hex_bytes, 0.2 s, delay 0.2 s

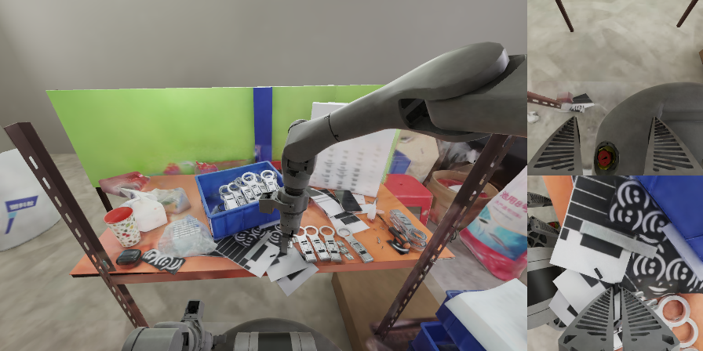R 68 569 495, -5 100 2, 28 -1 96, 11. L -199 815 337, 0 91 41, 100 0 0, 119. Base. Camera 588, 0 50 87, 100 1 0

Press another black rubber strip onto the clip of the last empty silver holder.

8007FF806808802808E57800800800800800800029800800800
